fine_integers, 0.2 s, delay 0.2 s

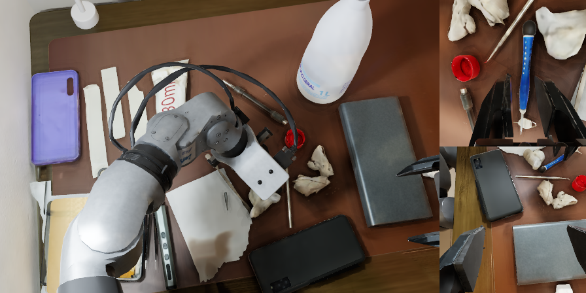R 170 -240 113, 12 69 -71, 99 -14 3, 79. L 293 -71 23, -13 -41 -91, -48 83 -30, 22. Camera 105 29 712, 31 -7 -95, -21 -98 0
17035,-24027,11259,-19101,-16692,-8040,7854,29283,-7103,2329,6709,-27865,5479,2182

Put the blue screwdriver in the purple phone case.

17036,-24021,11251,-19103,-16677,-8057,7979,29329,-6780,1308,6658,-27933,5231,0
